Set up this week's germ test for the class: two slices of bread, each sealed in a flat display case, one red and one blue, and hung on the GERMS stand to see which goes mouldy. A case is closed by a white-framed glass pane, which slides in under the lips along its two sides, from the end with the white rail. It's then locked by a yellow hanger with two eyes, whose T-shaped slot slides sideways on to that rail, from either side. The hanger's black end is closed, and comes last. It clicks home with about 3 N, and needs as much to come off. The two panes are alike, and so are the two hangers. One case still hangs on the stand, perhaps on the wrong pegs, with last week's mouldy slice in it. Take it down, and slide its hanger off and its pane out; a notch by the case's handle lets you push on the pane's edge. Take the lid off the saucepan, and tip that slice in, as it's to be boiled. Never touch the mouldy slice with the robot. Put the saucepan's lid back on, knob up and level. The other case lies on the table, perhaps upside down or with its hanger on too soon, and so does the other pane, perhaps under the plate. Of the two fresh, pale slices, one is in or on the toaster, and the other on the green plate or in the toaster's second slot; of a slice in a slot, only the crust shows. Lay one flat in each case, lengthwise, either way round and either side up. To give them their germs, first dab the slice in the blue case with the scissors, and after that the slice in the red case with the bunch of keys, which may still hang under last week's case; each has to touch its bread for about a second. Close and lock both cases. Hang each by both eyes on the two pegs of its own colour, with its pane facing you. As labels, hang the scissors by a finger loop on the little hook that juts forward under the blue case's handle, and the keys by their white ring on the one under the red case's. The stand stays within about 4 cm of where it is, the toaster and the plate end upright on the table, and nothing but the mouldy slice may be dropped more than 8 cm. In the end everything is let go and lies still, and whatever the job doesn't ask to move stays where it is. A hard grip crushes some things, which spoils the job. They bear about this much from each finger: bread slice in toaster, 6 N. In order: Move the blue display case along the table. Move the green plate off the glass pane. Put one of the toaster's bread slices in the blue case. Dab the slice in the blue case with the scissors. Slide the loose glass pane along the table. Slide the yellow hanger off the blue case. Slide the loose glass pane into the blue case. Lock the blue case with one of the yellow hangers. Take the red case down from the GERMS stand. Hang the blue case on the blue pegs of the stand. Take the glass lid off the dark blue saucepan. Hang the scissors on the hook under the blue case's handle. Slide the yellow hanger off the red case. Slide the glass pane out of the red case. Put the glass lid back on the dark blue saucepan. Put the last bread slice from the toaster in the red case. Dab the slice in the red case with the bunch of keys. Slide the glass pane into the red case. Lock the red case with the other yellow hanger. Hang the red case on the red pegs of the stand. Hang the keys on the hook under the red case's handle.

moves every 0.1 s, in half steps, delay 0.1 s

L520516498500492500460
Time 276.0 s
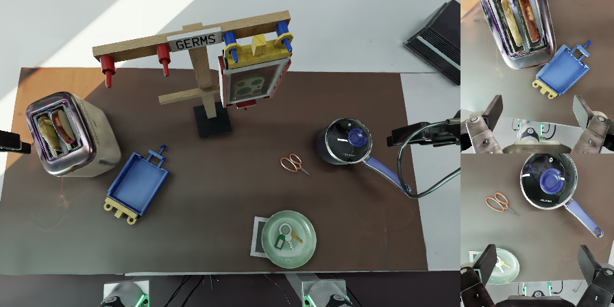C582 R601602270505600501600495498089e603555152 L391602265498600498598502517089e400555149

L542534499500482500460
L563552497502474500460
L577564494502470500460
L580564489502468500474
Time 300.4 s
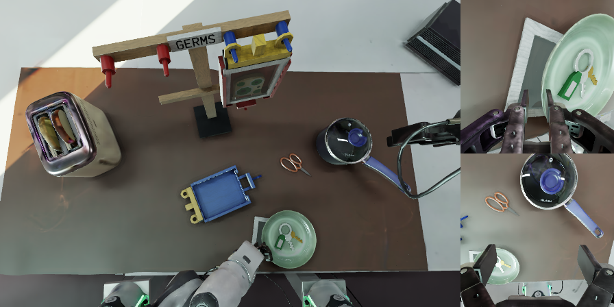C582 R601602270505600501600495498089e603555152 L533685195548587509586451514024e426559149

L519508508
L517504508
L517504506
L517502506
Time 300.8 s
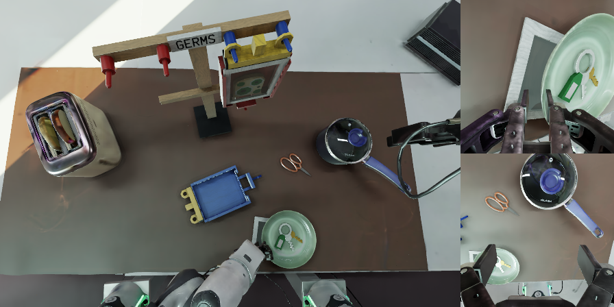C582 R601602270505600501600495498089e603555152 L534685195548587509586451514024e427560150

L515504506
L511504505
L506504503
hold
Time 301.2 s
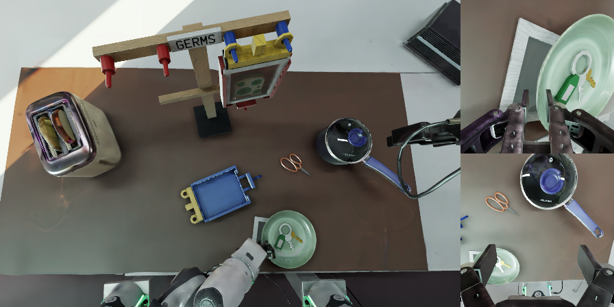C582 R601602270505600501600495498089e603555152 L536686196549587508586450514024e428560152

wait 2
L498496500
L498498500
L496498500
L496498500
L496498500
L496498500
L496498500
L496498500500502500476
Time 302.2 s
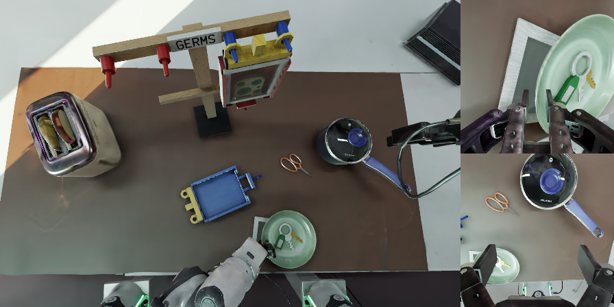C582 R601602270505600501600495498089e603555152 L536686196549587508586450515024e428561152

L496498500500502500476
L496498500500502500477
L496498500500500500494
L496498498500500500495
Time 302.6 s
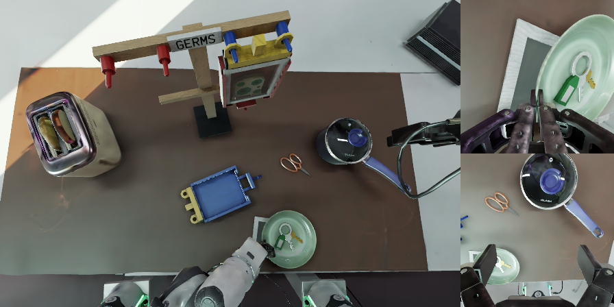C582 R601602270505600501600495498089e603555152 L536686196549587508586450514005e428561152

L496498498500500500495
L496498498500500500495
L496500498
L496500498
L496500498
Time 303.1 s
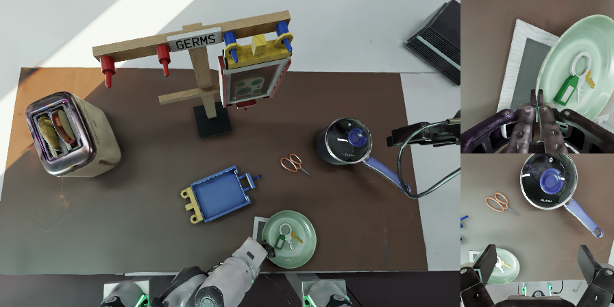C582 R601602270505600501600495498089e603555152 L536686196549587508585450514005e428561152

L496500498
L496490498
L496482498
L496472498
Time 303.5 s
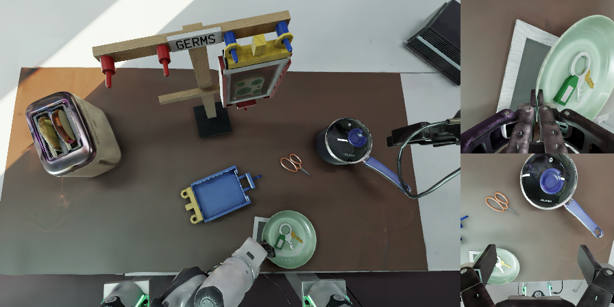C582 R601602270505600501600495498089e603555152 L536685196550586508585450514005e428560152

L494468495
L494476495
L494482499
L498486504
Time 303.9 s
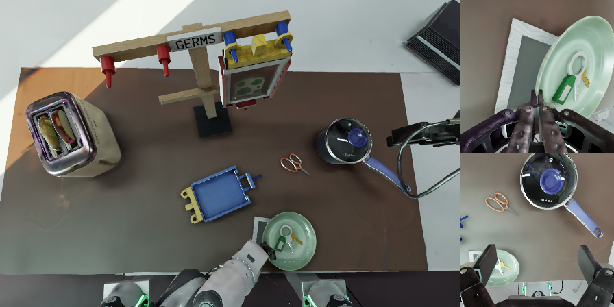C582 R601602270505600501600495498089e603555152 L536682195550586508586450513004e426559150

L500490504
L502490504
L502490504
L504490502
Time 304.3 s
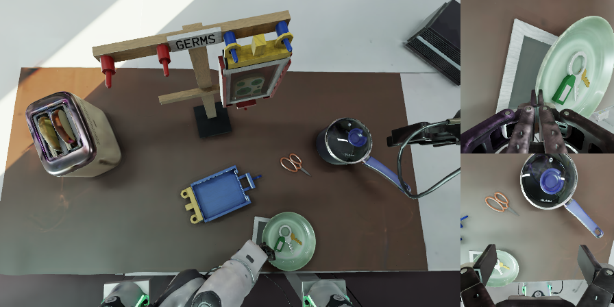C582 R601602270505600501600495498089e603555152 L535682195549587508586450513004e426559149

L504492500
L504494498
L504498498
hold
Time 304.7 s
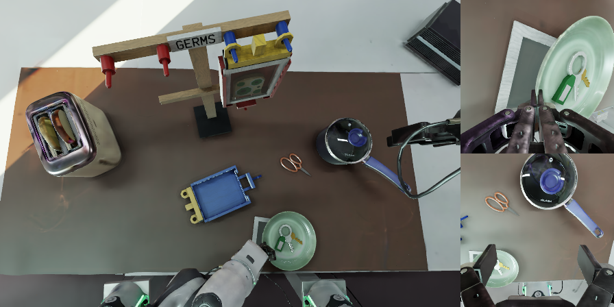C582 R601602270505600501600495498089e603555152 L536681196549587508586450514004e425559148

hold
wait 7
L522504504501500492496
L539504508502500484496
L565506515502500480496
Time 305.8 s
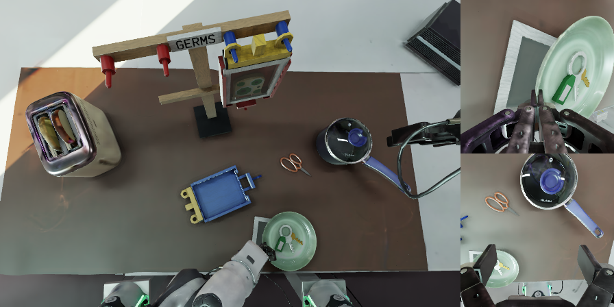C582 R601602270505600501600495498089e603555152 L536680195550586508585449514004e426559149

L584510523502500480496
L599514531502500486496
L607516536499498490496
L612516538501500494496
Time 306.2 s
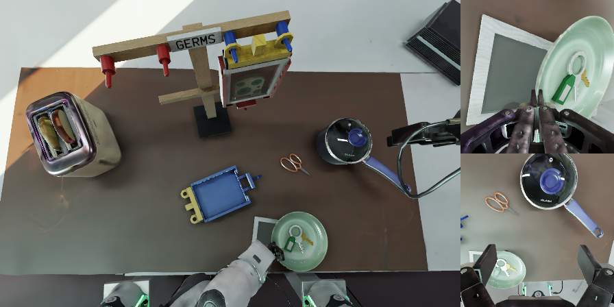C582 R601602270505600501600495498089e603555152 L545680197556582509581443513004e430562153

L615516535
L614514528
L612514528
L611516530
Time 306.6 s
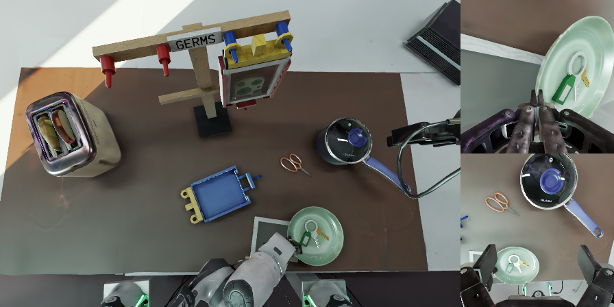C582 R601602270505600501600495498089e603555152 L560680201557581509581442513004e439567156

L611516532
L607518532
L599520529
L586522525
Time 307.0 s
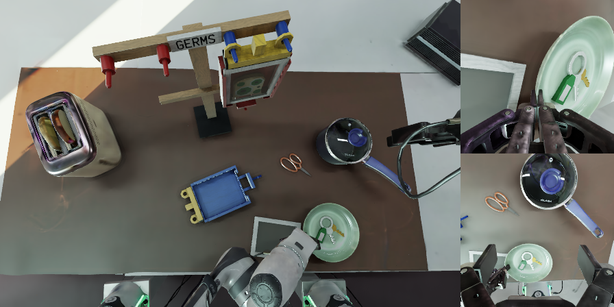C582 R601602270505600501600495498089e603555152 L574680204557581509580442513004e448573157

L570526522
L558530520
L548530517
L539528514
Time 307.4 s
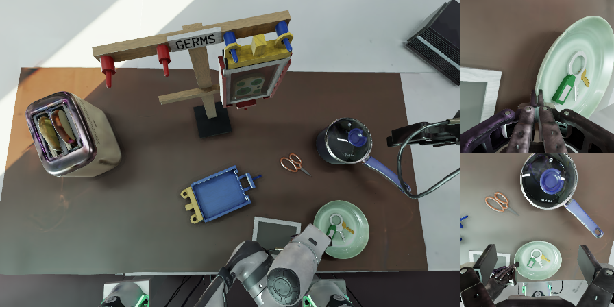C582 R601602270505600501600495498089e603555152 L582681206558581509580442513004e454578158

L529530511
L519532510
L513534507
L511536507
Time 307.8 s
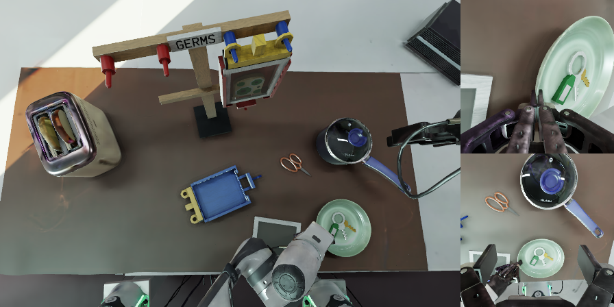C582 R601602270505600501600495498089e603555152 L585683206558581509580442513004e456581158

L511536507
L513530509
L513524509
L513518509
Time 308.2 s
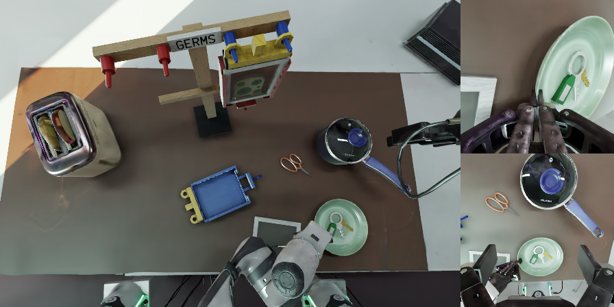C582 R601602270505600501600495498089e603555152 L585686206557582508581443513004e457582159

L513516509
L513514509
L513514509
L511514507
L510512505
